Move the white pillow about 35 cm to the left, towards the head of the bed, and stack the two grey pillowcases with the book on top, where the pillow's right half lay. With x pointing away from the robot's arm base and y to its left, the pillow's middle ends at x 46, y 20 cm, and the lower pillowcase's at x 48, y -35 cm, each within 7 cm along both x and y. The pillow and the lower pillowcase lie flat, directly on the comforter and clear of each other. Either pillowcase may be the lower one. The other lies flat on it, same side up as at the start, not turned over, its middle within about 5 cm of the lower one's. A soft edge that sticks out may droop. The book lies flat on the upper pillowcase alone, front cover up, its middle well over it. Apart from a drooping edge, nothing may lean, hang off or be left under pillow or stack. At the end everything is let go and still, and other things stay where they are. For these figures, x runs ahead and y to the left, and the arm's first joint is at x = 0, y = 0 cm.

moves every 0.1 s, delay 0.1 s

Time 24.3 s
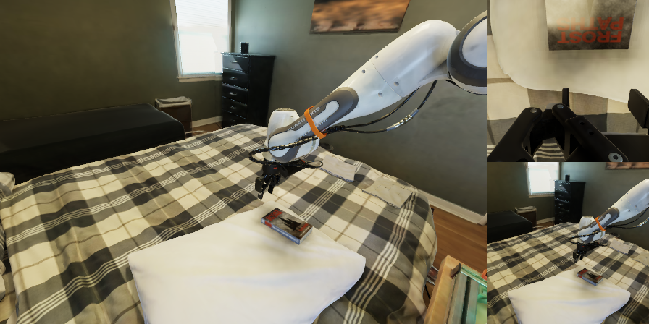C531 R530631402492599492428488431063e603498338

R497510496498496500500
R497511496499496500500
R497511496499496500500
R497511496498496500500
R496511496498497500500
R496511496498497500500
R496511496498497500500
R496511495498497500500
R497511495498497500500
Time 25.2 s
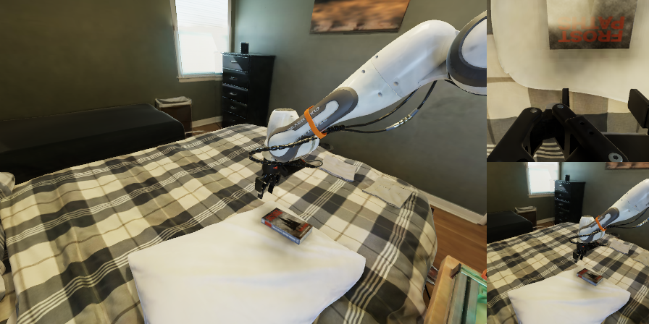C531 R530631402492599492429489431063e603498338

R497510496499497501500
R497508497499497501500
R497506498
R497506498
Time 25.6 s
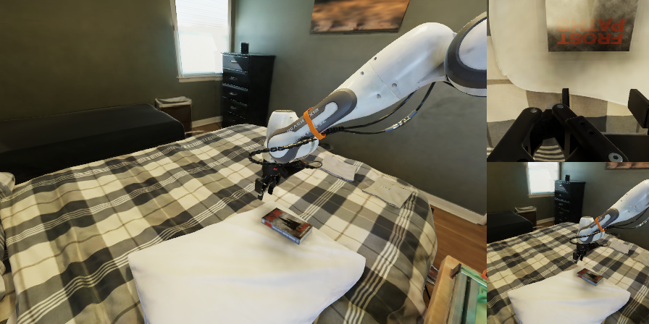C531 R530632402492599491429488430063e603499338

R497506498
R497506497
R497506497
R497506498
R497505498
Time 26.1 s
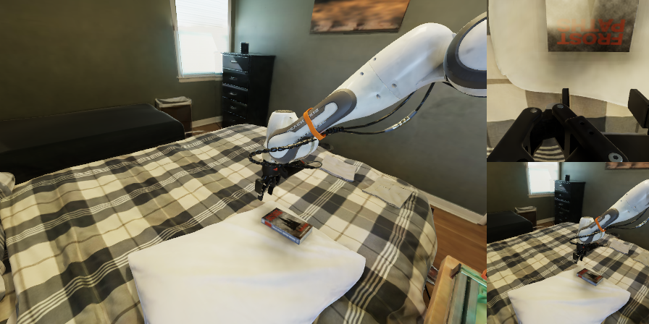C531 R530633402492599491430488430063e602499339

R497504499
R497504499
R497515499
R497526498
R497536498
R496542500
R495544502
